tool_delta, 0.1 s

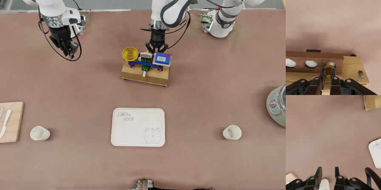R -357 712 449, -11 96 -24, 90 0 -43, 25. L 59 927 565, -6 87 -48, 99 1 -11, 11. Camera 1050, -2 94 33, 100 2 0

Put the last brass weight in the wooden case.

R500500500500500500501 L500501506499500500489
